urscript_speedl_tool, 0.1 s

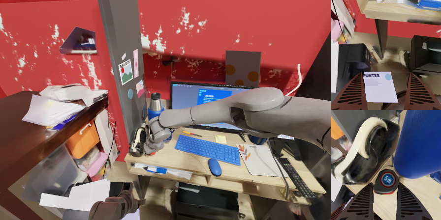R -90 635 542, -19 89 41, 90 -1 43, 66. L -191 860 375, 1 88 47, 100 0 -3, 119. Base. Camera 657, 0 53 85, 100 1 0

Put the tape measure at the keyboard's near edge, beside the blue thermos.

speedl(in_tool([0.002, -0.003, 0.006, -0.01, 0.00, -0.03]), a=5) # right
rq_move(202) # right
speedl(in_tool([0.000, 0.000, 0.000, 0.00, 0.00, 0.00]), a=5) # left
rq_move(2) # left
set_base([0.000, 0.000, 0.00])
